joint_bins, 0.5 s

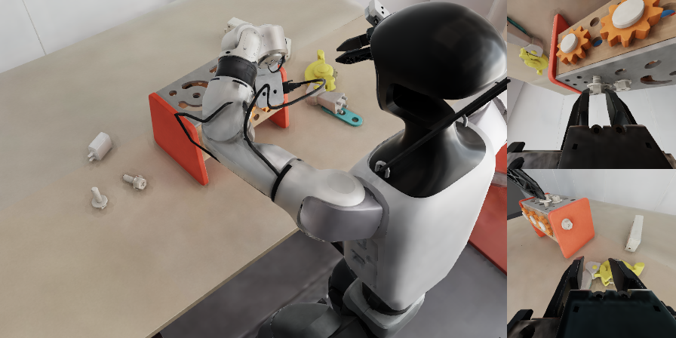R joints -55 -76 62 32 80 -3 52, 375 -208 129, 56 72 -40, 76 -64 -8, 38. L joints -97 34 -53 23 48 -58 -66, 391 19 180, 58 -17 -79, 30 96 1, 22. Camera -220 415 780, 52 -35 -78, -55 -83 0

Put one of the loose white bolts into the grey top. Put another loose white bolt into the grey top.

128 128 128 128 128 128 128 122 149 137 132 90 143 148 127 113
